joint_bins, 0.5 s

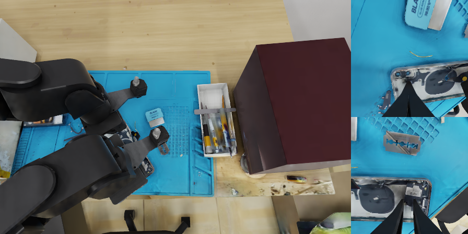R joints -71 -1 87 -24 -84 -14 68, 638 -59 18, 10 3 -99, 21 -98 -1, 13. L joints 73 9 -102 12 115 26 -66, 626 39 16, 1 -15 -99, 16 -98 15, 0. Camera 721 -140 459, 10 33 -94, 92 -38 -4

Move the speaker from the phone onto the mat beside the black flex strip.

124 135 128 114 128 121 133 20 128 129 128 125 128 126 127 0
